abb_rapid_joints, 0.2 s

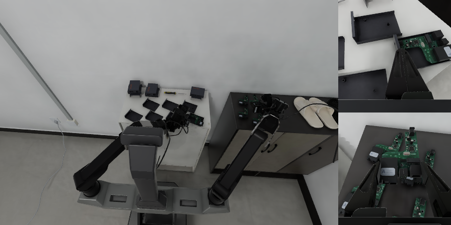R joints -39 138 -97 -12 41 -21, 525 -607 81, 91 11 -41, 12 -99 0, 58. L joints -55 150 -113 -12 19 -6, 428 -173 50, 74 -51 -44, -57 -82 -1, 0. Camera -218 -93 934, 60 3 -80, 6 -100 0
T_ROB_R: MoveAbsJ [-38.9,137.6,-97.4,-11.8,41.3,-20.6], vmax, fine, tool0;
T_ROB_R: g_MoveTo 58.3;
T_ROB_L: MoveAbsJ [-54.8,149.5,-112.9,-11.9,18.6,-6.3], vmax, fine, tool0;
T_ROB_L: g_MoveTo 0.0;

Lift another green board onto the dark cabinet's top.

T_ROB_R: MoveAbsJ [-42.8,144.5,-110.7,-7.9,35.3,-15.9], vmax, fine, tool0;
T_ROB_R: g_MoveTo 44.3;
T_ROB_L: MoveAbsJ [-55.1,147.9,-113.3,-14.2,19.2,-6.4], vmax, fine, tool0;
